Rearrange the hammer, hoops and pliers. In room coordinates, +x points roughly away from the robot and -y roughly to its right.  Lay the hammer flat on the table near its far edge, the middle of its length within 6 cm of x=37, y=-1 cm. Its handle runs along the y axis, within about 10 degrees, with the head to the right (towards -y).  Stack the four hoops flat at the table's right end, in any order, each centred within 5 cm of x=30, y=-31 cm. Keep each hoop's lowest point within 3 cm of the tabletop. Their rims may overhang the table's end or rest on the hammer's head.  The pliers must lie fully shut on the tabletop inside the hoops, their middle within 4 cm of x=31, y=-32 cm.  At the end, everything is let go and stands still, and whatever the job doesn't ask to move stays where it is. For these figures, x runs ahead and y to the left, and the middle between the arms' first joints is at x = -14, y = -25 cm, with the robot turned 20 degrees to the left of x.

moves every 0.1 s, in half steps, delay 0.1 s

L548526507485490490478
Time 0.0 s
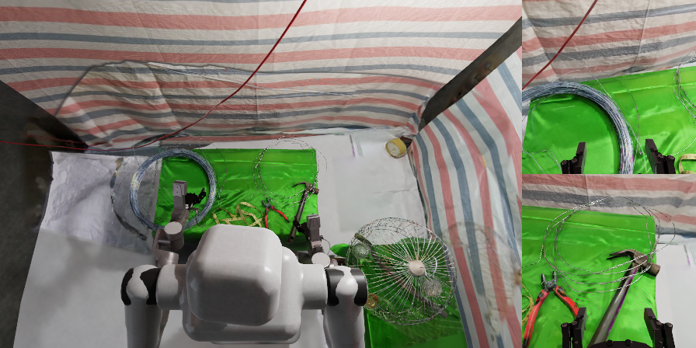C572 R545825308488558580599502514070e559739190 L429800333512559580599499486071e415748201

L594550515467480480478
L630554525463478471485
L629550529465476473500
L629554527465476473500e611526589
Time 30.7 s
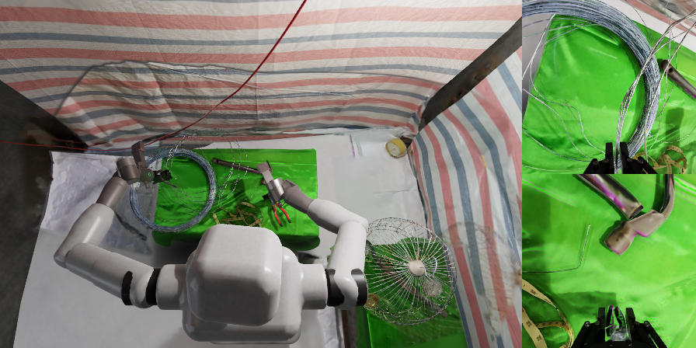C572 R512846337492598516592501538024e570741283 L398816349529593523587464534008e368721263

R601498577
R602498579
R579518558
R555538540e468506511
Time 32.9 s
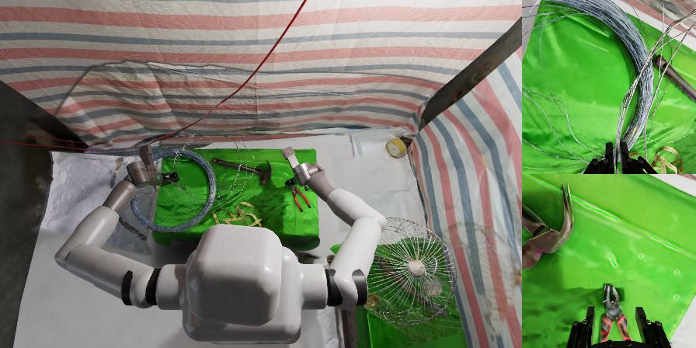C572 R538840351493598521593498537058e583733282 L409818346528593525586465537008e368723261

R550432415523512508505 L621520450499494498494
R558436406525514507500e599456380 L621520450499494496494e530552487
R558438404526514509500e585442384 L622520452499492496494e538560489
R558440404525514507500 L622518454499490498494
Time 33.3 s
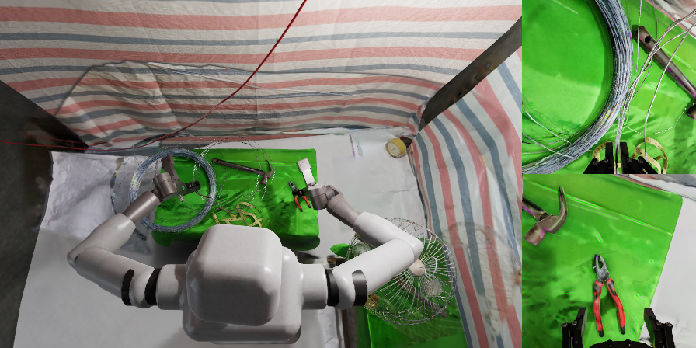C572 R547825337491591540596498527070e603725263 L431822337526593526584464542008e373730259

R561440401524512505500 L622516454499492498494
R559438402524512505500 L623518452499494496494
R560440399523514506500 L621518450499494498494
R544460421514510504500 L621518450499492498494
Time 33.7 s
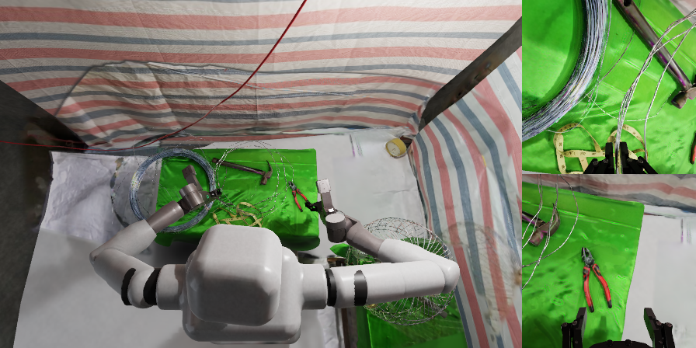C572 R559811321490580559599499517070e615708247 L454825329525593529580464548008e383741259

R531478443507504502500 L623518452499492498494e580560487
R515490473 L622518452499494498494e587558483
R506500486 L620520449499492496494
R498500494 L617522452499492498494
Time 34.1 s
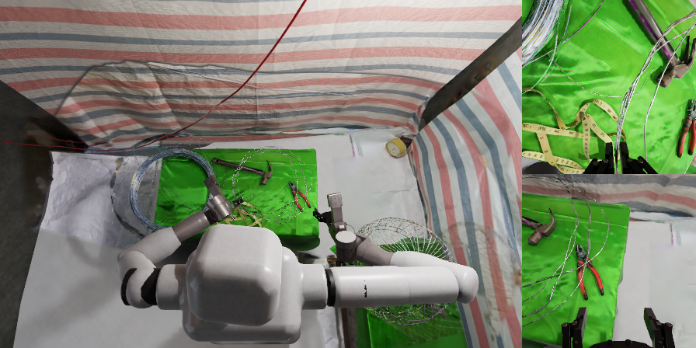C572 R564807312491576564599500514070e617698242 L480829320523592532576462552008e400753258

L615524450498492499494
L609532458498494501494
L600542463499496502494
L585558471497498505494
